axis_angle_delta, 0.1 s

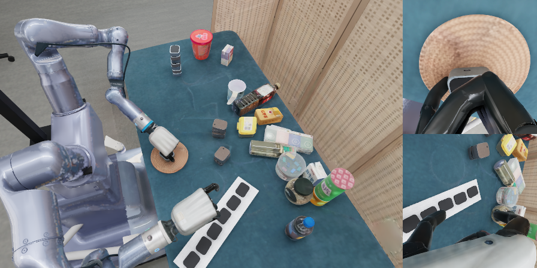R 334 -314 229, 50 34 -79, 78 20 59, 69, tips 7 84 131, -2 141 145, -13 80 91, -31 83 85, -46 81 73. L 264 -22 17, -12 -6 -99, 43 -90 0, 58, tips 14 89 124, 31 137 139, 33 73 86, 42 80 64, 58 79 56. Camera 252 -503 907, 17 50 -85, 95 -32 0

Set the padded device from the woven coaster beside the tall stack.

right position: 1.4 2.2 -0.9; rotation: -0.91 0.19 0.37 5.4; gripper: 6.9
left position: 0.1 0.0 0.2; rotation: -0.38 -0.84 -0.38 0.1; gripper: 2.6; index: 0.0 0.1 0.0
